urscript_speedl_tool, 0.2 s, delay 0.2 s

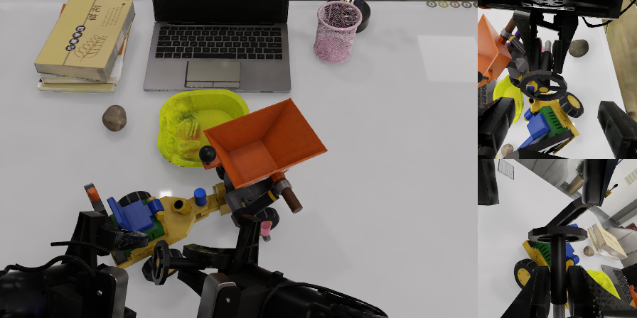R -57 570 230, -81 32 50, 20 -65 74, 13. L -126 537 200, 56 70 43, -19 62 -76, 75. Camera 726, 0 83 56, 100 0 0

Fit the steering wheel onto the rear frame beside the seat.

speedl(in_tool([-0.005, -0.004, 0.000, 0.00, 0.00, 0.00]), a=5) # right
rq_move(255) # right
speedl(in_tool([0.000, 0.000, 0.000, 0.00, 0.00, 0.00]), a=5) # left
rq_move(41) # left
